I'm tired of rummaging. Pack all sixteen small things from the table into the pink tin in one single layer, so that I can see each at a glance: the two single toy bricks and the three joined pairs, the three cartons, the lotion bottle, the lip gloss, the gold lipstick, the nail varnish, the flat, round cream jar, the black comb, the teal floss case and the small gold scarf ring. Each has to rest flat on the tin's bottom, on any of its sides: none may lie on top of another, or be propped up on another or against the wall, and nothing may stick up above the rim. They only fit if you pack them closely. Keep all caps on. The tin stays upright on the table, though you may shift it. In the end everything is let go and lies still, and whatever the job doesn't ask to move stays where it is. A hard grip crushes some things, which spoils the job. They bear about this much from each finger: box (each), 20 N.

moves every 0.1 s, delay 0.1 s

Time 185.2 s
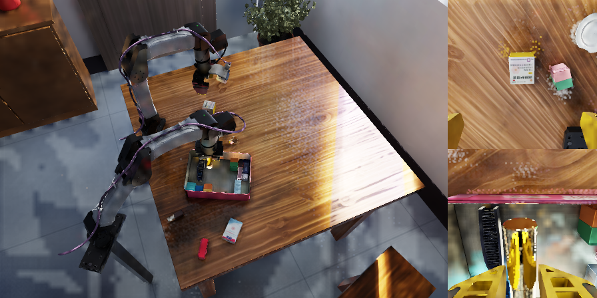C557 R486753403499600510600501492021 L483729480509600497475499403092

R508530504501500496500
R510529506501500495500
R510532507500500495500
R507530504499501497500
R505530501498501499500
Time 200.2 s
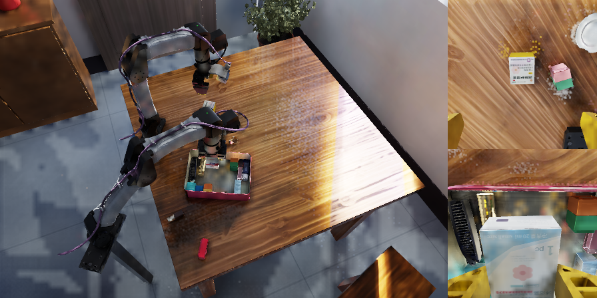C557 R489747401499600508600501493043 L483729480509600497475499403092

R503505506
R502502505
R501500504
R500501502
hold
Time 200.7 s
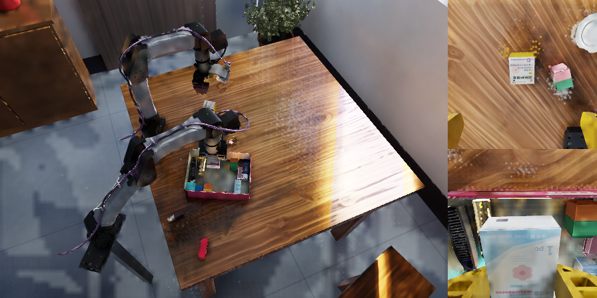C557 R490749403501600510600500492043 L483729480509600497475499403092

hold
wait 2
R499506500
R500513501499500500500
R503521503
R507524507501500497500
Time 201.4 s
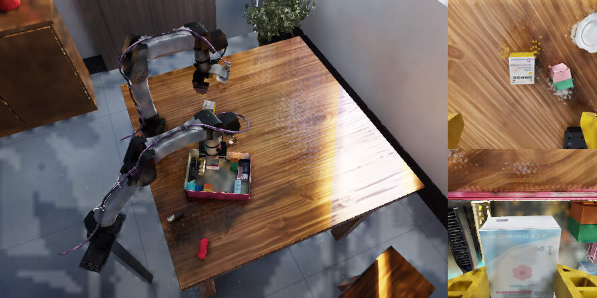C557 R490752403499600509600501492043 L483729480509600497475499403092

R508525508501500497500
R506525507
R506523507
R505523506
R504519504500500499500
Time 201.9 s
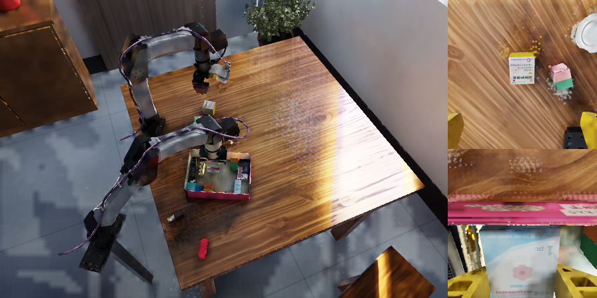C557 R490761404500600509600501492043 L483729480509600497475499403092

R502515502
R502509501
R501505501
R500499501499500499500
R497497500497500499500
